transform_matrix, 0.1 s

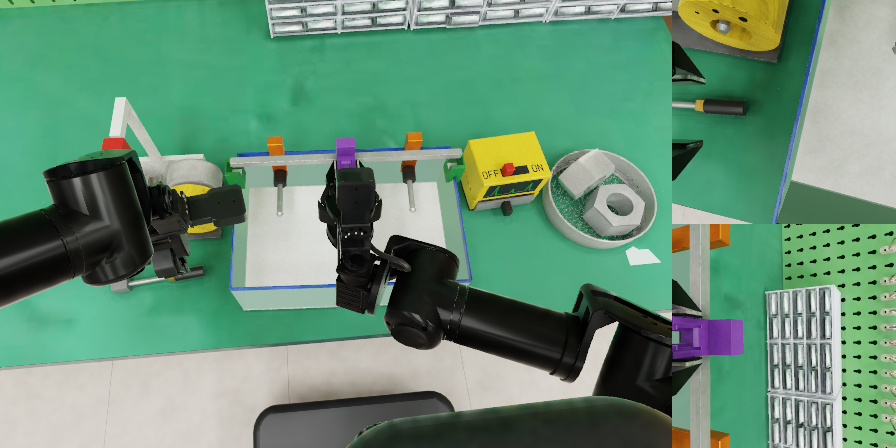R 555 0 180, 95 -5 -30, -5 -100 -2, 30. L 457 285 118, 7 2 -100, -99 -16 -7, 42. Camera 151 58 862, 41 -4 -91, -10 -99 0
right matrix: 0.295 -0.053 0.954 0.555 -0.031 -0.998 -0.046 0.000 0.955 -0.016 -0.296 0.180; gripper: 0.030
left matrix: 0.157 -0.985 0.069 0.457 -0.988 -0.156 0.015 0.285 -0.004 -0.071 -0.997 0.118; gripper: 0.042

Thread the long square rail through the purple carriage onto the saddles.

right matrix: 0.292 -0.051 0.955 0.556 -0.033 -0.999 -0.043 0.001 0.956 -0.019 -0.294 0.181; gripper: 0.000
left matrix: 0.131 -0.990 0.061 0.459 -0.991 -0.130 0.022 0.293 -0.013 -0.063 -0.998 0.096; gripper: 0.044
